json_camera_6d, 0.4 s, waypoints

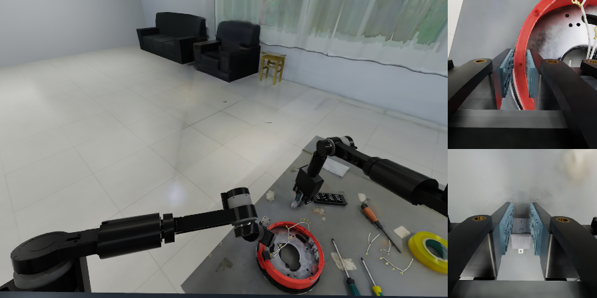R 354 247 908, 3 72 69, 41 62 -67, 18. L 159 322 738, 31 39 86, 83 33 -45, 15. Base. Camera 793, 1 -77 -64
{"right": {"position": [0.354, 0.247, 0.908], "rotation": [0.913, -0.300, 0.275, 0.406, 0.622, -0.670], "gripper": 0.018}, "left": {"position": [0.159, 0.322, 0.738], "rotation": [0.462, -0.858, 0.226, 0.831, 0.330, -0.448], "gripper": 0.015}, "base": [0.000, 0.000, 0.000]}

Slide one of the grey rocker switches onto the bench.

{"right": {"position": [0.354, 0.247, 0.908], "rotation": [0.914, -0.299, 0.274, 0.405, 0.621, -0.672], "gripper": 0.033}, "left": {"position": [0.159, 0.322, 0.738], "rotation": [0.462, -0.858, 0.226, 0.831, 0.329, -0.448], "gripper": 0.008}, "base": [0.000, 0.000, 0.000]}
